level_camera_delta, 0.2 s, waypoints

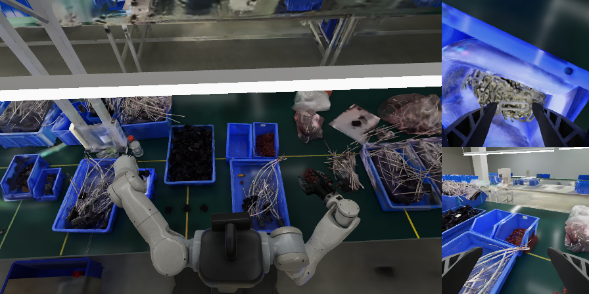R 415 1046 534, -41 28 87, 90 -1 43, 82. L -474 1267 577, 1 100 0, 38 0 -92, 46. Camera 1321, -1 83 56, 100 1 0

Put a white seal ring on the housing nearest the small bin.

L500502501501501500499
